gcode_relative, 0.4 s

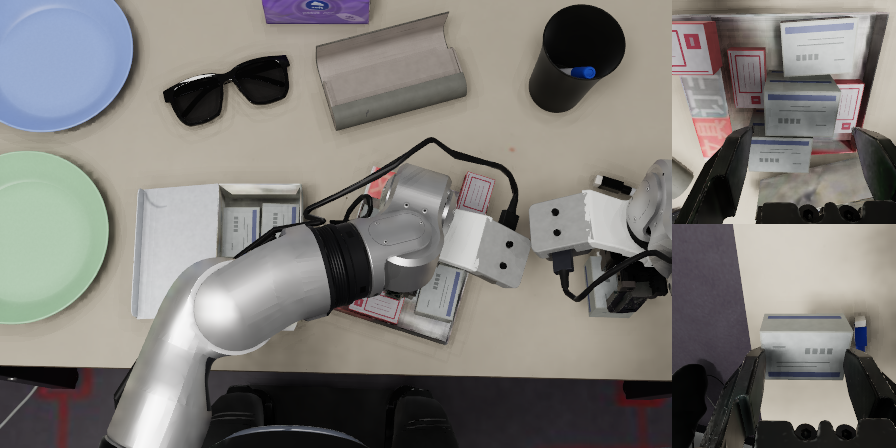R 245 -272 96, -21 0 -98, 98 -1 -21, 48. L 270 -74 77, -2 -1 -100, -96 29 2, 67. Camera 94 -10 905, 24 1 -97, 3 -100 0

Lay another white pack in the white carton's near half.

T1 G91 G1 X-0.6 Y-5.0 Z-0.5 A-0.1 B0.2 C0.0 S36.8
T2 G91 G1 X-0.3 Y-5.3 Z-1.2 A0.0 B0.0 C0.0 S67.1
